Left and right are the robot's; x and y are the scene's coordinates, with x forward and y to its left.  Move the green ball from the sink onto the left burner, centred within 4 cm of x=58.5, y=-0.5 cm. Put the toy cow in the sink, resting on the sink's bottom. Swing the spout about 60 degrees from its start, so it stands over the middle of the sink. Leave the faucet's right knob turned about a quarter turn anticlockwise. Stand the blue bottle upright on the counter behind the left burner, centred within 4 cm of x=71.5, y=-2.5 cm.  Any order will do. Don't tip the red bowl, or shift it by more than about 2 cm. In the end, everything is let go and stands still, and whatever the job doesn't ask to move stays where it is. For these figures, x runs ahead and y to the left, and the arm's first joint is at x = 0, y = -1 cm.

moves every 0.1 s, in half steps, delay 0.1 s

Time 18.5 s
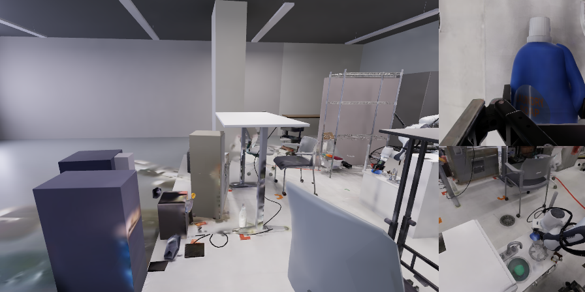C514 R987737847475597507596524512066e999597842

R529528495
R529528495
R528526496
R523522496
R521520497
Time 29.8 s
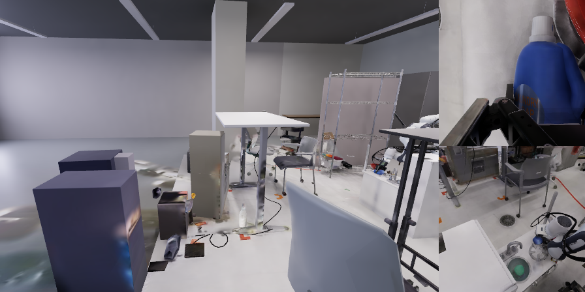C514 R996740848470595506595529515061e999594841

R496484500
R496482500
R496480500
R496478500
R489474502
R482468501
R478464501501500497490
R473460502
R473460502
R473460502
R473460502
R473460502
R473460502
R473460502
R473460502
R473460502
R473460502
R473460502
R473460502
R473460502
R473460502
R500500500500500500490
hold
R500498500
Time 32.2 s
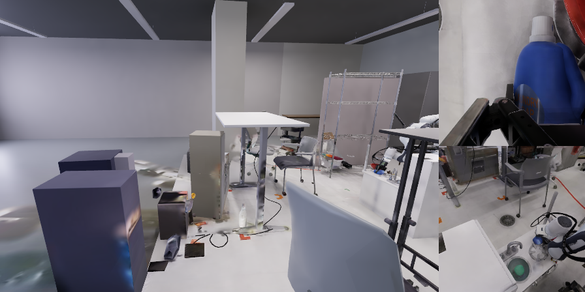C514 R996740848469595506594530515060e999594841

R498496501
R498494501
R498492501
R498490501
R497488499
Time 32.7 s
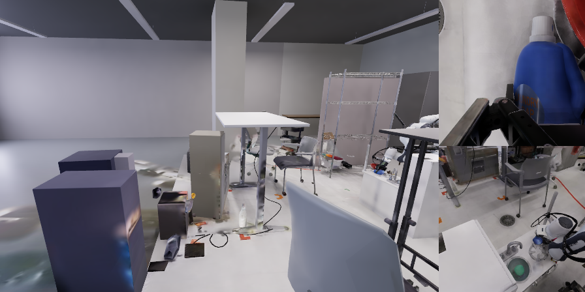C514 R996740848468595506594531515060e999594841

R497486499
R496486500
R496484500
R496482500
R496480500
R494478501
R494478501500500496514
R494478501500500496508
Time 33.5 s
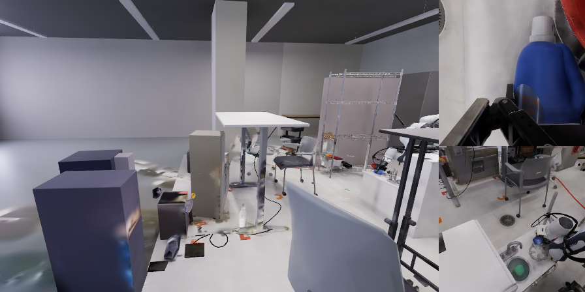C514 R996740848468594506594531515060e999594841

R494478501500500496508
R500500500500500500500
R500500500
R498498501
R498496501
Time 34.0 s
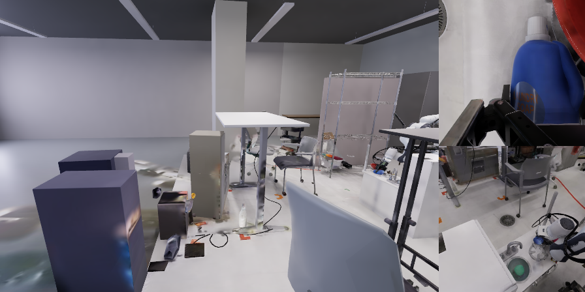C514 R996740849466594506593533515068e999594841

R497494499
R497492499
R496492500
R496490500
R496488500
R496486500
R496484500
R493482500
R493480500
R491478501
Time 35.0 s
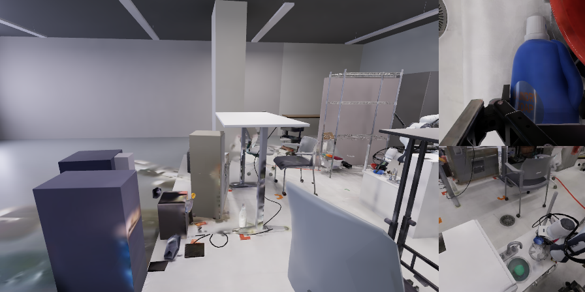C514 R997740849466594506593533515068e999594841

R490478499
R488478500
R487478498
R486478499
R485478497
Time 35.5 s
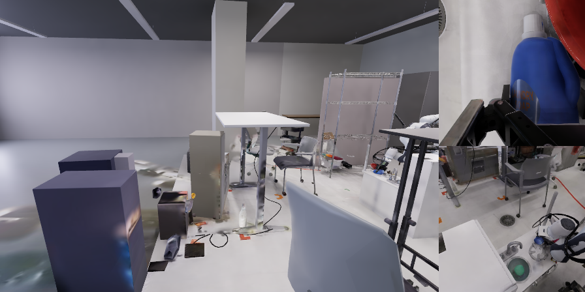C514 R997740849467594506593532515068e999593841

R485478497
R485478497
R472462500501500502460
R457448502499500503460
R436428502501500506460
R500500500500500500460
R500500500500500500460
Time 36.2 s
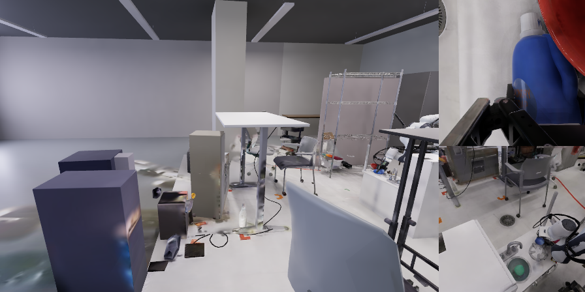C514 R998740849466594506593533516059e999593841

R498498501500500500460
R498496501
R497494499
R496492500
R496490500
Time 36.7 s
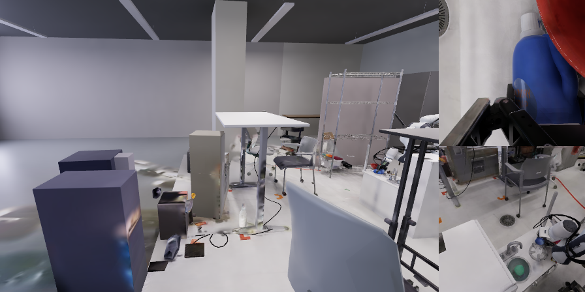C514 R998740849464593506592534517059e999593841

R496490500
R494488501
R493486500
R493484500
R491482501
R491480501
R491478501
R487474501
R482470501
R475464501501502497490
R469458502500502500490
R460452502
R454444504
R446438503501502502490
R439430503500502504490
R433424504
R424418504501502506490
R418410506500502507490
R411402505501502509490
R405396506502502511490
R405396506502502511490
R405396506501502509490
R405396506501502509490
R405396506502502511490
R405396506502502511490
R405396506502502511490
R399392505501502513490
R398392503501502513490
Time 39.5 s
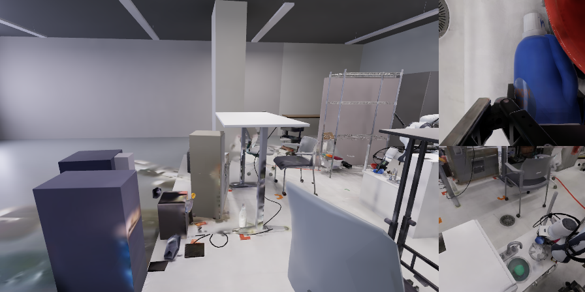C514 R995736850464593506592534517058e999591841

R410402501499500514490
R421414499499500514490
R427422498499500514490
R432424498499500514490
R431420496499500514490
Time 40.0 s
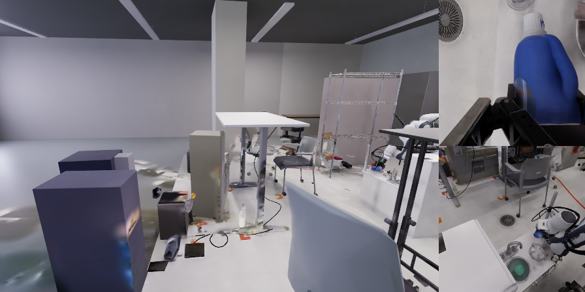C514 R989730850462592507592536517057e999587841

R432416493498500513490
R435412491498500513490
R439410487500500512490
R444410484499500510490
R449408479499500510490
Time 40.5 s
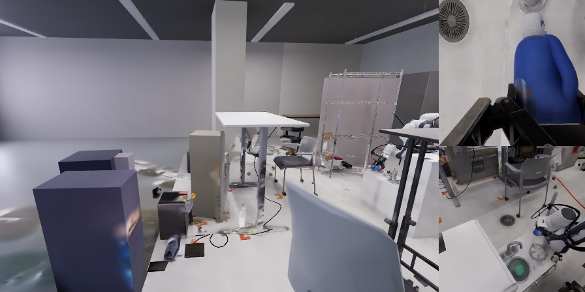C514 R986725850461592507591537517057e999583841

R451408480498502508490
R454406480498502508490
R456404479498502508490
R458402476497502506490
R459400473497502506490
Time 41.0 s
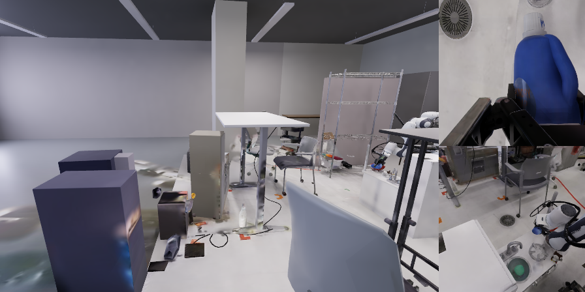C514 R986719847462592506591537518057e999577839

R460394470498504504490
R462390466
R464380461497504502490
R465374460497502502490
R467370459497502499490
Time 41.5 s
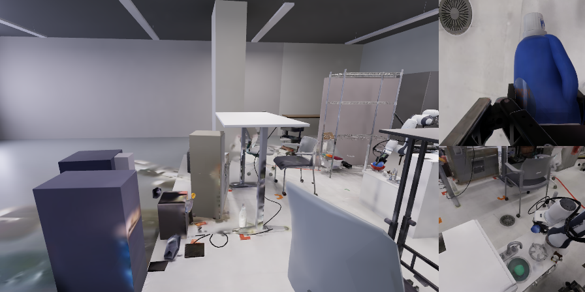C514 R986711841465594506593534517057e999567837

R466368457496504498490
R467372454496504498490
R465376451495504499490
R465386455495502499490
R464394461495502499490
